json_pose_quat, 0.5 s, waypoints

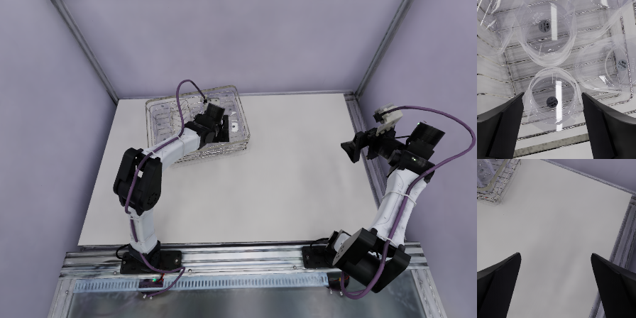R 298 -365 279, 84 41 -34, 44 -90 0, 90. L 453 93 108, 71 -2 -71, -3 -100 0, 70. Camera -156 -6 947, 51 1 -86, -3 -100 -2
{"right": {"position": [0.298, -0.365, 0.279], "rotation": [0.129, -0.797, -0.186, -0.560], "gripper": 0.090}, "left": {"position": [0.453, 0.093, 0.108], "rotation": [0.008, 0.924, -0.012, 0.382], "gripper": 0.070}}

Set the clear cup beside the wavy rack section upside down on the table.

{"right": {"rotation": [0.128, -0.797, -0.186, -0.560]}, "left": {"position": [0.454, 0.107, 0.116], "rotation": [0.007, 0.924, -0.013, 0.382], "gripper": 0.030}}
